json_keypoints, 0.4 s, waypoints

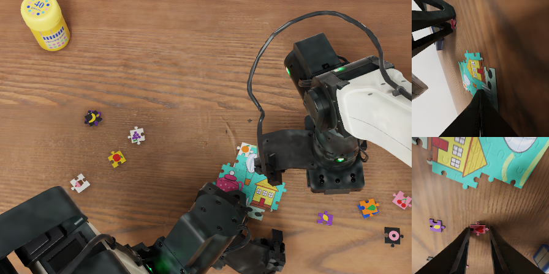R 313 -103 13, -2 -1 -100, 100 8 -2, 27. L 275 16 12, 71 -37 -60, -52 30 -80, 0. Camera 5 1 850, 39 7 -92, 6 -100 -5
{"right": {"points": [314.8, -101.5, 133.4, 289.0, -104.8, 13.8, 336.3, -100.9, 13.0]}, "left": {"points": [190.5, 61.1, 84.6, 270.0, 19.3, 4.3, 280.5, 13.4, 20.3]}}

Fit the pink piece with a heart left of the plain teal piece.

{"right": {"points": [317.0, -100.5, 132.7, 296.1, -102.9, 13.1, 333.6, -100.0, 12.4]}, "left": {"points": [190.2, 61.6, 80.4, 268.0, 20.8, -2.0, 278.8, 14.7, 13.7]}}
